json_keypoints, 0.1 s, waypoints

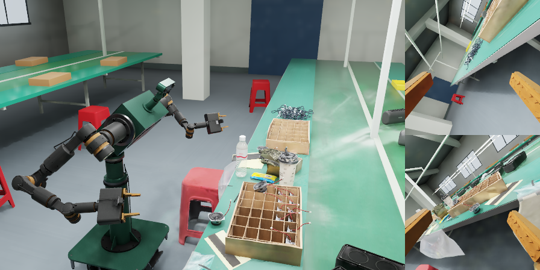R 433 -563 144, 95 29 7, 27 -74 -61, 72. L 497 710 104, 71 71 -2, 31 -33 -89, 72. Base. Camera 1044 -1691 897, -27 90 -34, 96 29 0
{"right": {"points": [318.4, -598.3, 135.3, 420.3, -529.0, 171.8, 445.4, -597.4, 115.6]}, "left": {"points": [412.0, 625.5, 105.6, 511.1, 695.1, 62.6, 482.7, 725.6, 144.6]}, "base": [0.0, 0.0, 0.000]}

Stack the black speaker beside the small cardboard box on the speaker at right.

{"right": {"points": [318.3, -598.0, 135.1, 420.5, -529.1, 171.9, 445.3, -597.4, 115.4]}, "left": {"points": [412.2, 625.7, 105.9, 511.2, 695.5, 63.1, 482.7, 725.6, 145.3]}, "base": [9.4, -3.1, 0.002]}
